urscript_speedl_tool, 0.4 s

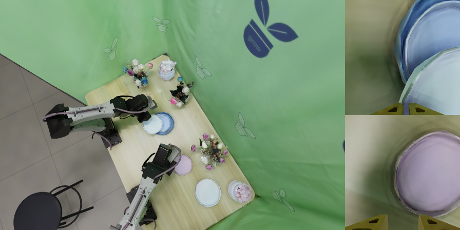R -8 943 -17, 35 93 12, 80 -23 -56, 22. L -137 977 239, 45 89 1, 54 -27 -79, 2. Camera 1035, 0 97 24, 100 0 0

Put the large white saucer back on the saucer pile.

speedl(in_tool([0.000, 0.000, 0.000, 0.00, 0.00, 0.00]), a=5) # right
rq_move(195) # right
speedl(in_tool([0.003, 0.001, -0.001, -0.01, -0.01, 0.00]), a=5) # left
rq_move(255) # left
